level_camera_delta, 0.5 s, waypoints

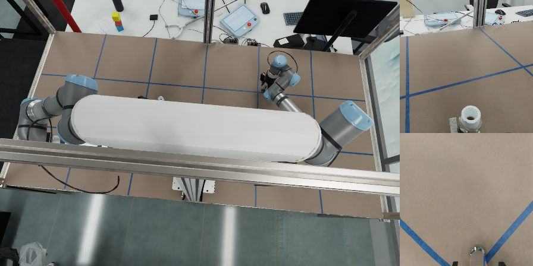R 488 1491 847, 0 100 0, 58 0 -82, 49. L -265 1392 670, 33 62 71, 91 0 -42, 71. Camera 1541, 2 95 32, 100 -2 0

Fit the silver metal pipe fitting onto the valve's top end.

R500500500500500500501 L524574558518500491501
